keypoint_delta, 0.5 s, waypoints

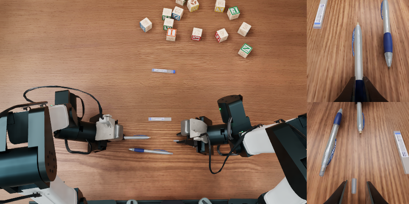R 86 878 177, -84 54 1, 2 1 100, 21. L -95 883 183, 79 61 -1, 1 -2 -100, 10. Camera 898, 0 95 32, 100 0 0

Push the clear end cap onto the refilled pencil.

R498504500502504494503505503 L500500500500500505500500496
